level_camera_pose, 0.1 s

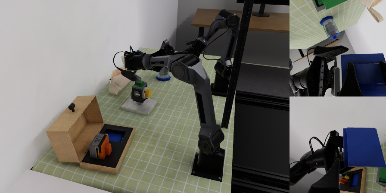R 23 503 1155, -94 -3 -35, -21 84 50, 81. L -20 499 1149, 12 43 89, -86 -41 31, 40. Camera 745, 0 52 86, 100 0 0
R506626539406497465479584550081 L495625537512543589414459531040

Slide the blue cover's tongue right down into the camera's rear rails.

R505626538406498465479584550077 L495625537512543589414459531000
